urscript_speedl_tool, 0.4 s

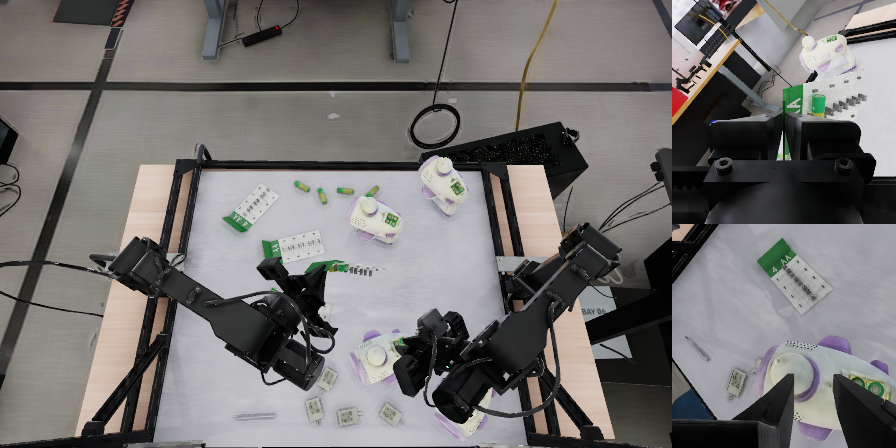R 135 794 110, -59 77 26, 72 35 61, 20. L -22 718 238, 53 26 81, 54 62 -56, 1. Camera 1031, 0 91 42, 100 -1 0

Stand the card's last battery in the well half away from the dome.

speedl(in_tool([0.215, -0.050, 0.116, -0.03, 0.55, 1.09]), a=5) # right
rq_move(197) # right
speedl(in_tool([0.000, 0.000, 0.000, 0.00, 0.00, 0.00]), a=5) # left
rq_move(255) # left
